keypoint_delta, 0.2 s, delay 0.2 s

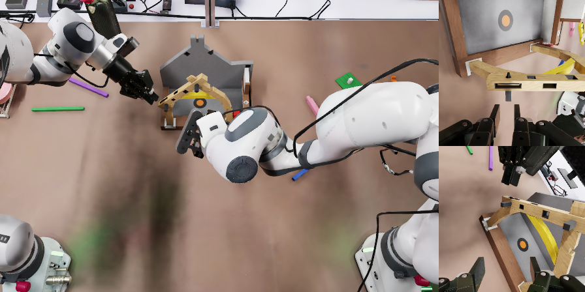R -49 942 540, -30 65 69, 42 -56 71, 61. L -204 961 653, 67 67 -31, 71 -70 2, 21. Camera 1147, 1 89 45, 100 -1 0

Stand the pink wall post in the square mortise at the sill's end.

R518467506504498502501504496 L456467514501501501494506502
